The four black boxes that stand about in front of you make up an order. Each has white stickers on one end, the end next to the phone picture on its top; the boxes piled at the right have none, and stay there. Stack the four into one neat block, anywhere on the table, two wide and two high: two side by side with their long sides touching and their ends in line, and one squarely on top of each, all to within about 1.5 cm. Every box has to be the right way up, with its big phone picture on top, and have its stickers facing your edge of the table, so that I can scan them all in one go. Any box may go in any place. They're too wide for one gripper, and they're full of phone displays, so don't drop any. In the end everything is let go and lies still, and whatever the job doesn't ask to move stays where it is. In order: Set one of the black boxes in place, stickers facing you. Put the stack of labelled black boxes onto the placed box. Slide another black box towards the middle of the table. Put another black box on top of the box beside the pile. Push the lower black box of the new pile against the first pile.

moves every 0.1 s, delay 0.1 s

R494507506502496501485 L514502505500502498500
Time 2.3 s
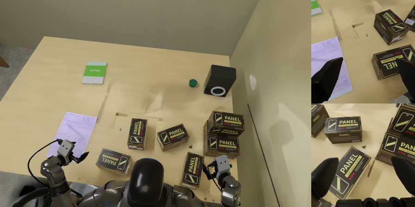C559 R568725310475559577596503529082e570717242 L416723325545557569583500445082e416717262

R489515512504492502485 L528504510500505495500
R484521517505488502491 L541506513500507493500
R489517512502492500500 L530506509499506494500
R489517513502492500484 L531507508499506495494
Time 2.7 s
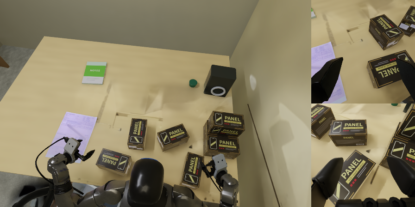C559 R565729313466554577593505537068e570721243 L424724328551553567581497441082e416719264

R488518514504491500484 L533507510499506495494e499502507
R485521518505488501491 L542507513500508494500e498504511
R488517513504491500500 L533506509499506495500
R488516514503491499484 L533507509499507496500
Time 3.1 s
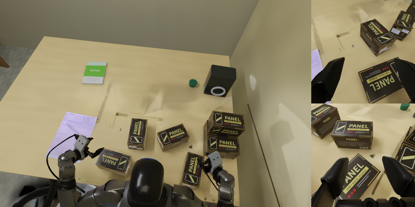C559 R561735319458550576588504546053e571724245 L435726331558550564576492436077e416721267

R488516516504490499484 L535509509499507497500
R486518520505489499490 L542510511499509497500
R490515515504491498500 L533509507498507497500
R490514515503492497483 L533510507498507498494
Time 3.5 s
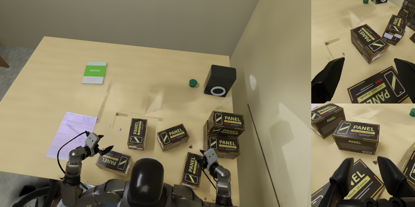C559 R557740325450545574583502555037e572727249 L447728335565547559571490430077e416723271

R490514518503491496483 L535512508499507499494
R488515522504489496490 L542512510500509500500
R492513516503492497500 L532510506499507500500
R493513517502492496486 L531512505498507500500
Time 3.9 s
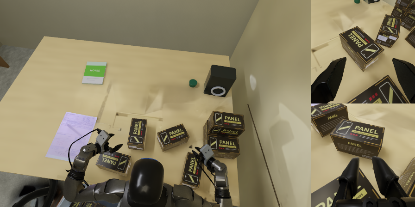C559 R555745331444544570577498563021e574729255 L458731338570547554565489425071e416723277

R493511520502492495486 L533514506498507501500
R492511525503490494494 L540515508499509503500
R494510517502493495500 L531513505498507502500
R496510519501493494496 L530516504497507503495
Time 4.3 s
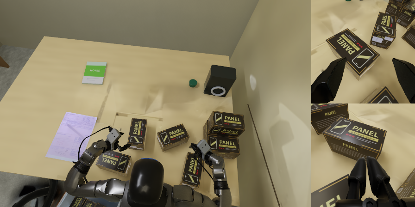C559 R553749339440545566572493569004e575730263 L470735340573549548559491420071e416720284

R496508522500493492500 L532519504497507504495
R496507528501492491500 L536522505497508506500
R498509519499494493500 L526523501494505505500
R500508520499494492500 L524528499492505508500
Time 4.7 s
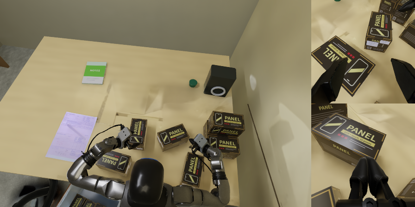C559 R552752347438548562566488575000e576730273 L482738342575552541551494414067e419718294

R500506524499493490500 L525529502493506511500
R500504528499493489500 L530526504495508511500
R501506520498495491500 L520524504496505511500
R502506517498496492500 L514520503497503510500
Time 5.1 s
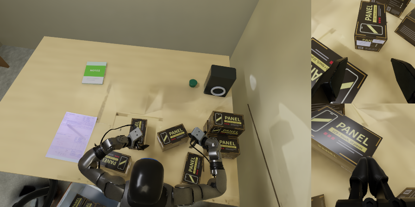C559 R551754356439555556559484579000e574730283 L493746342574561530543491410067e426723306

R502502516499495493500 L513515504499503509500
R501498516500496494500 L514511504499504507500
R502498513500497494500 L511509504500503506500
R501496511500497495500 L509506504500502505500
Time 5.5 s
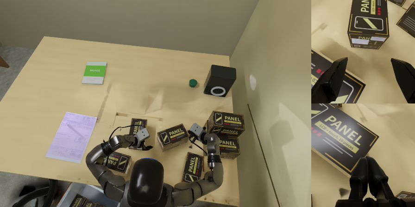C559 R552756361440561552554483582000e572729291 L498752342569568524540492409067e432726312

R500495510501497496500 L508503504501502504500
R499494508502497497500 L507501504501502503500
R499494507502497497500 L506500504502502502500
R498492508503497497500 L506499504502502502500
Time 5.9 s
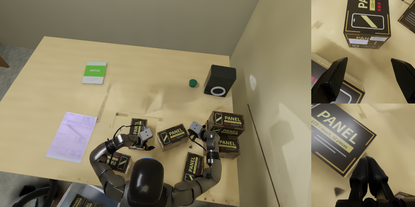C559 R553757363442564550552483584000e570729294 L500755343567571522538492408067e436727315

R498491508503498497500 L506498503502502502500
R498491508502498498500 L507498503502502502500
R498491507502498498500 L505498503
R498491506503498499500 L504497503
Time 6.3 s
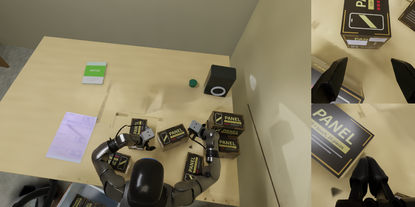C559 R553758365443566549551482584000e569728296 L502756343565573520537492407067e438727316

R498491504503498499500 L502495503
R496490504503498499500 L502494503
R496490504503498499500 L502494503
R496490504503498499500 L502494503
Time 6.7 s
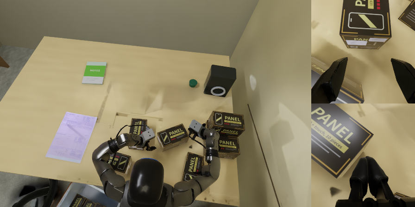C559 R553758365443566548551482584000e569728297 L502756343565573520537493407067e438727316

R497492503503498500500 L501496502
R498495501 L501497501
R499497501 L501498501
R500498501
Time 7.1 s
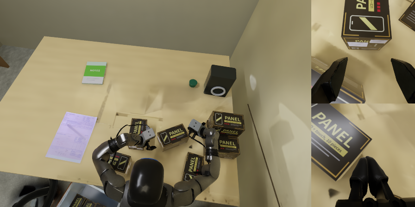C559 R552756366442565549549480585000e568727297 L503755343565573521536494407067e438727317

hold
hold
hold
hold
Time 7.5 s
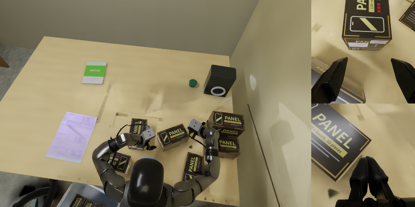C559 R553756366442565549549480585000e568728297 L503755344565573521536494407067e439727317

hold
R499507500500501501500 L505507503499500502500
R498514501500501503500 L510514505499500503500
R498521501500501503500 L512523507498499506500
R499524500 L510526508497499507500
R500522499 L509524507497499506500
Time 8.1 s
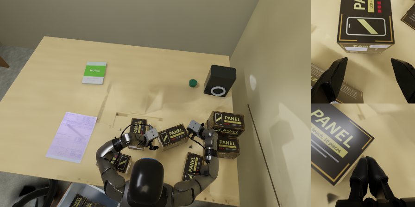C559 R552760366440563549550481584000e567730298 L507759345563575520536495407067e443728319

R500520498 L506522507498499506500
R493513496499499500500 L509512506499499503500
R487507494499498501500 L512503506500500501500
R478503494499495503500 L515494505502501497500
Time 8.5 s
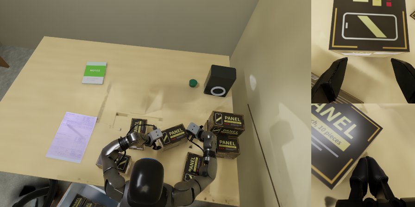C559 R551766366441563550551481584000e566732297 L511765347559579519536495407067e448730320

R470502493499491505500 L517489504503502494500
R471498494499490506500 L517485504505502493500
R473494495501490506500 L517482504505502492500
R474485494500490506500 L516474504504502493500
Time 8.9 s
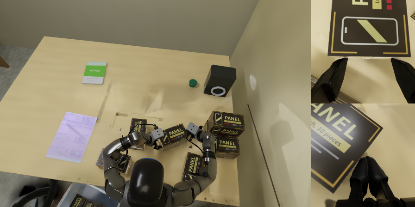C559 R551766366442563552553481583000e567733296 L511765347558580518536495407067e450729321

R474477493500490506500 L515466503504502493500
R472478482496487508500 L511466492506500488500
R470483471493483510500 L508469481508498482500
R467490461489481512500 L505474470509496480500
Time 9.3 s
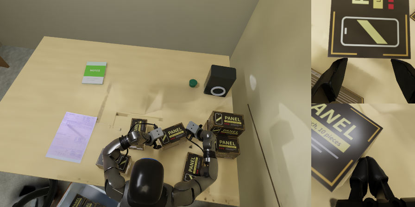C559 R548761364439563548550483585000e568731296 L509763345557580519538495408067e449730320

R470494457486481511500 L503474467511495480500
R474494466489484510500 L506474477510496483500
R475495468488486507500 L507476478509493484500
R476498468486487504500 L508480475508489485500
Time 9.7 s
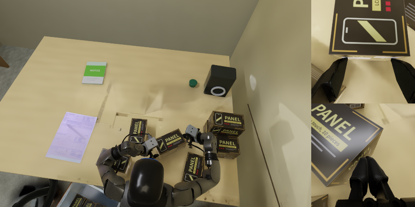C559 R544760355430563533540497592000e570731293 L506761334565571528542497409067e441739311

R478503471486488501500 L511487477505487487500
R481508479488491499500e501492503 L514491485504488491500
R483513486493492501500e500496503 L514498496502492492500
R481518486494492504500 L511504500501495493500
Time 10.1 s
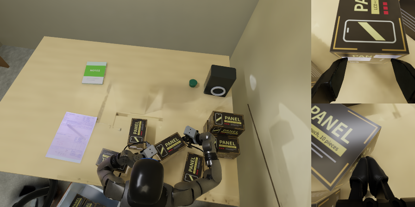C559 R543761350432570524538505592000e571729293 L507761326566565538552497414067e441746305

R481517487495492506500 L506506503502497495500
R484512488496493506500 L507501503502498495500
R490505490497495504500 L504499500501499496500
R495503492497497502500 L501502497499499499500
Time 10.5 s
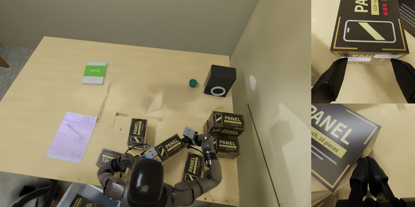C559 R543765350433571524538505592000e571729293 L508765325566565539553497415067e441748302

R499503495497498501500 L496502493
R505502499497499500500 L492503489498500500500
R507493500 L492492489
R508484503500501499500 L495483490499502499500
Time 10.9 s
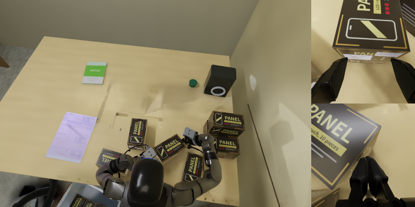C559 R543765350432570521536507593000e571728293 L506764325565564541555497417067e439748300

R510473504501503497500 L497472489500502495500
R510466504502505495500 L495468489502502493500
R498476500501506495500e506480496 L495477502502509494500
R487491494499506496500e505488494 L495488515502516498500
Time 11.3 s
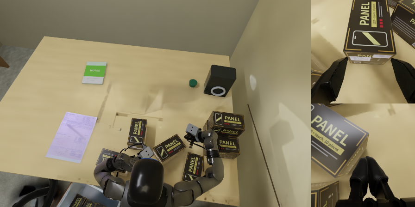C559 R546755351437573525540502592000e572723294 L504754324570559542553497415067e437745303

R480503490497505497500 L493498527503520502500e489483507
R480504489497505497500 L491501531504520504500e487477510
R485504488497505497500 L493503529505520505500
R486503487497504497500 L498504525505520504500
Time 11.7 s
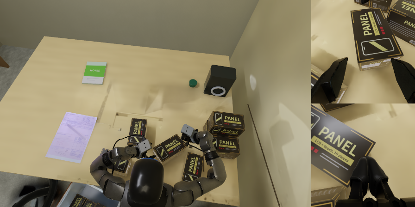C559 R540754349442576527544502590000e573721292 L503751332578557527532502405067e434738306

R489502487498503498500 L500505521506520505500
R491502486498503499500 L501506518506520506500
R493501486 L502507515507520508500
R494501485499502499500 L502508513507519508500
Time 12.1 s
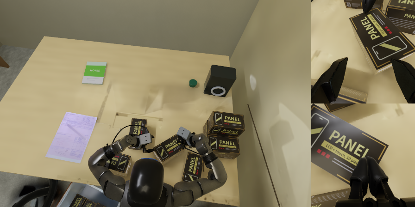C559 R536755345444578528547502588000e574721291 L504750340580558513508511401067e434731311

R496500485 L503508511507519509500
R496500485 L504508510507519509500
R497500485499500500500 L505507510508519509500
R498500484 L505508509508519510500
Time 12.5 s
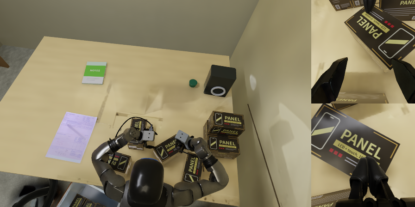C559 R534755340445579528548502588000e575720288 L506751344576565501483521404067e438727316

R499500484499499501500 L505507508508518510500
R499500484 L505507507508518510500
R499500484500499501500 L505507507508518510500
R499499484500498501500 L506506506508518510500
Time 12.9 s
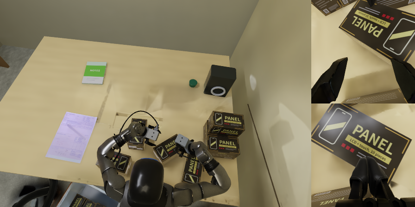C559 R534755334445579526547503588000e576720284 L509752346569572491459528413067e445725321

R499499484 L507506506508518511500
R500498485500498502500 L507506506508518511500
R500499490 L503505505505511508500
R500498492 L501505504504510507500
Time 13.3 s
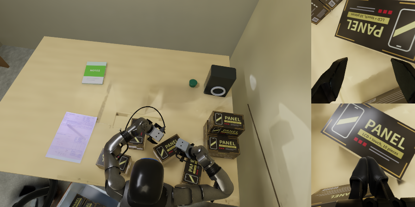C559 R534755328444579525545504589000e577718279 L513753348558580486439531427067e453722324

R500499492 L502503503504509507500
R501500490500500501500 L504502504505511507500
R500499494 L501502503503507505500
R500499495 L500503503503506504500
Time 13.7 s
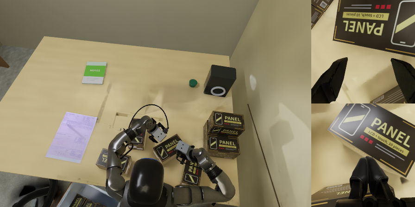C559 R534755325442578524544504590000e578717276 L514754349550585484429530437067e459720325

R501500495500499500500 L501502502503505504500
R502501494 L502501502503506504500
R502501494 L502501502503507504500
R502501493 L502502503503507504500e513489501
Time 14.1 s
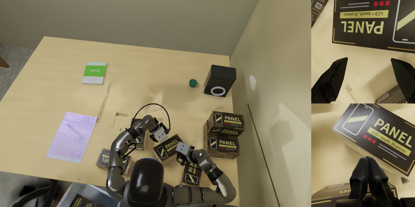C559 R533754324442577525543503590000e578717274 L515755349546587484423530443067e462719326

R502501495 L501501502502505503500e509490501
R501501498
R501502499 L500502499
R501503498
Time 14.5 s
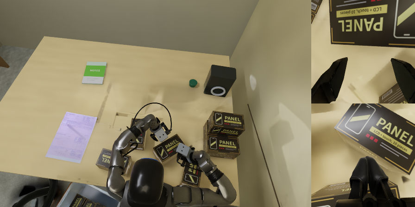C559 R533754323442577525542503591000e578717273 L515755350541590484419528449067e465716326

R502503498
R502503498
R502502499
R501502500
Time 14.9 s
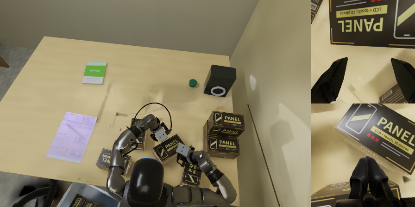C559 R533754322442578524542503591000e578717273 L515755350542589484419528448067e465716326

hold
hold
hold
hold
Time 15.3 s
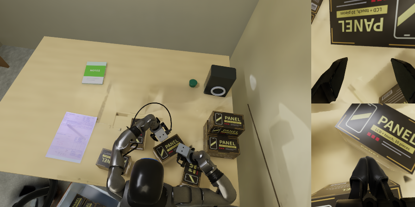C559 R534755322442578524543504590000e578717272 L516755350542589484419528448067e465716326

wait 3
R499505503502502503500 L501505501
R498510505505504505500 L502511502499501500500
R497518508506504504500 L502520500
R496522510506502501500 L500527498
R496523507503500500500 L499527497
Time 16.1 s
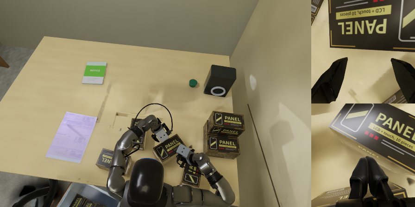C559 R533759324439574529547503588000e578722271 L517759350543589482419529449067e468718325

R497523504 L500523496
R495513507502500500500 L504515492500501501500
R493504511 L507508488500502501500
R493496512505500501500 L514503482498505498500
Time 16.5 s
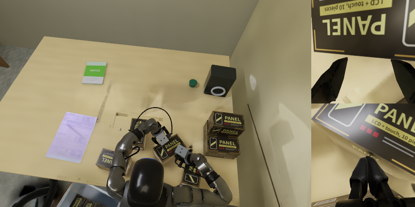C559 R532765326440574531547502588000e577726272 L518765349542589482419528449067e468721325

R493491514508500502500 L520501477497508496500
R493487514509499502500 L521497478497509494500
R493485514509499502500 L521494480497509494500
R494477512510499502500 L520485479497509494500
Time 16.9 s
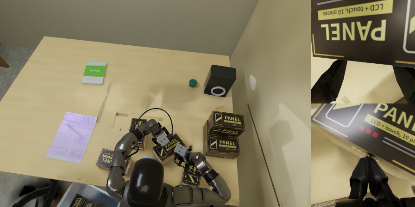C559 R531766327440574530547503588000e577726274 L518765348541590484419527448067e467721325

R494468512510499503500 L518477479497509494500
R489462507512496506500 L509472473495503493500
R484462503514492509500 L499472468492497492500
R481466502515489511500 L494477465491492492500
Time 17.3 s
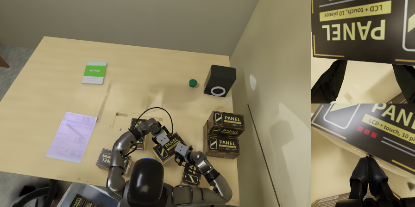C559 R531761326439574530547503588000e577725274 L517759347543589484421529445067e463719325

R481471503514488511500 L493482465491489492500
R482475509514487510500 L494485471493487492500
R483479512514487510500 L496487476495487491500
R484483518513487509500 L500489483497487492500
